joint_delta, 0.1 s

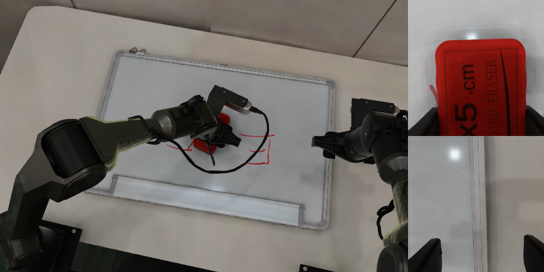R joints 2 93 -57 -4 47 2, 326 -299 114, 18 1 -98, 6 -100 0, 55. L joints -46 126 -83 12 39 -38, 343 -4 31, 27 -7 -96, -26 -97 -1, 54. Camera 6 -56 923, 34 7 -94, 21 -98 0

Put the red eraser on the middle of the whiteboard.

R500500500500500500501 L500503503499497502489
